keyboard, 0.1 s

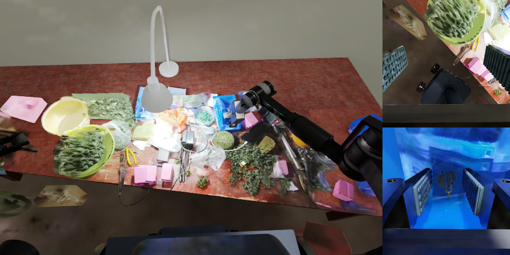R 207 917 611, -4 93 36, -10 -36 93, 37. L -479 527 214, -2 96 29, 74 -18 65, 84. Camera 946, 0 85 52, 100 0 0

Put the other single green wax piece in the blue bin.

R> a1 s1 z2
